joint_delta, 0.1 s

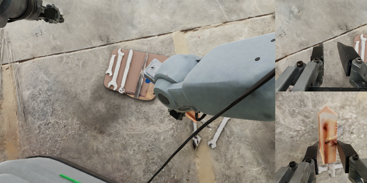R joints 16 72 -114 92 94 -36 15, 302 -144 66, -3 -9 -100, 94 -33 0, 29. L joints -3 -29 74 -111 -129 13 -57, 397 249 202, 26 4 -97, 13 -99 0, 22. Camera 203 -148 855, 13 19 -97, 36 -92 -13

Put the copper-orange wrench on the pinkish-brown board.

R476546560435693501581471 L500500500500500500500499
